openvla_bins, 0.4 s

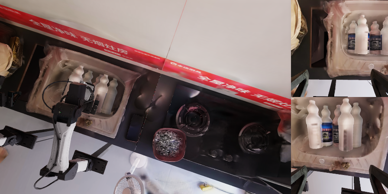R -298 18 883, -12 -15 98, 94 32 16, 97. L -636 -30 837, 13 -34 93, 95 30 -3, 98. Camera 1123, 0 -10 -99

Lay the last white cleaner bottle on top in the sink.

177 172 88 163 165 136 255 128 128 128 128 128 128 255
